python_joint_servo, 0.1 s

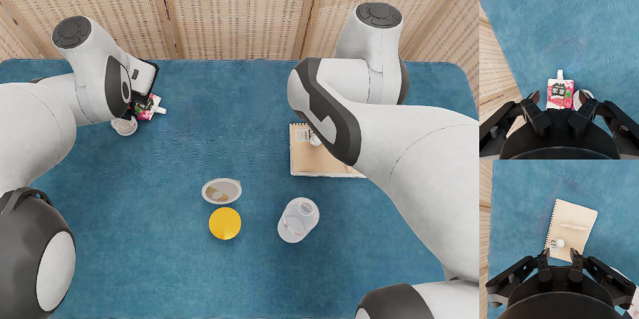R joints 12 33 -5 -96 3 128 28, 673 -169 124, -1 0 -100, -93 -37 1, 47. L joints 0 36 5 -103 -15 150 72, 704 302 78, 22 -6 -97, -96 19 -22, 85. Camera 256 -5 858, 37 4 -93, 12 -99 0
right.servo_j([0.203, 0.582, -0.093, -1.669, 0.061, 2.234, 0.496])
right.gripper.move(0.047)
left.servo_j([-0.007, 0.629, 0.095, -1.795, -0.257, 2.622, 1.261])
left.gripper.move(0.085)

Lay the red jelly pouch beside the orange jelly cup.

right.servo_j([0.202, 0.582, -0.092, -1.669, 0.061, 2.234, 0.496])
left.servo_j([-0.018, 0.658, 0.105, -1.777, -0.244, 2.636, 1.255])
